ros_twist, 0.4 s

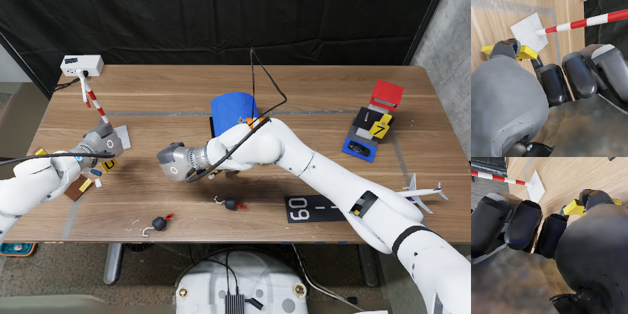R 487 185 118, 84 15 -52, 18 -98 0, 18, tips -77 -149 222, -76 -176 223, -38 -138 130, -17 -140 127, 0 -150 119. L 519 415 120, 48 62 -63, 80 -60 1, 19, tips -54 156 217, -55 186 219, -22 148 125, -2 150 121, 15 159 110. Camera 22 35 869, 53 -1 -85, -2 -100 0

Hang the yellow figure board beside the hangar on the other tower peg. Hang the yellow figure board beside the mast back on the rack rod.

right_twist: {linear: {x: -0.049, y: -0.243, z: 0.025}, angular: {x: 0.01, y: 0.06, z: -0.28}}
right_gripper: {position: 0.000}
right_thumb: {thumb_x: 0.000, thumb_y: 0.000, thumb_z: 0.000}
right_index: {index_x: 0.000, index_y: 0.000, index_z: 0.000}
right_middle: {middle_x: 0.000, middle_y: 0.000, middle_z: 0.000}
right_ring: {ring_x: 0.000, ring_y: 0.000, ring_z: 0.000}
right_little: {little_x: 0.000, little_y: 0.000, little_z: 0.000}
left_twist: {linear: {x: -0.187, y: 0.033, z: 0.058}, angular: {x: -0.22, y: 0.10, z: 0.08}}
left_gripper: {position: 0.000}
left_thumb: {thumb_x: 0.000, thumb_y: 0.000, thumb_z: 0.000}
left_index: {index_x: 0.000, index_y: 0.000, index_z: 0.000}
left_middle: {middle_x: 0.000, middle_y: 0.000, middle_z: 0.000}
left_ring: {ring_x: 0.000, ring_y: 0.000, ring_z: 0.000}
left_little: {little_x: 0.000, little_y: 0.000, little_z: 0.000}
